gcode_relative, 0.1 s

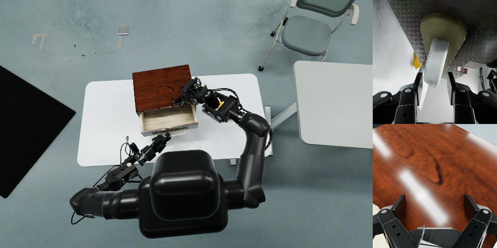R 533 -9 209, 51 57 -64, 74 -67 0, 87. L 312 63 146, 62 -77 -15, 26 2 97, 34. Camera 29 -26 1193, 31 -2 -95, -9 -100 -1

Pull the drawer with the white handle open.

T2 G91 G1 X0.0 Y0.0 Z0.0 A0.0 B0.0 C0.0 S0.0
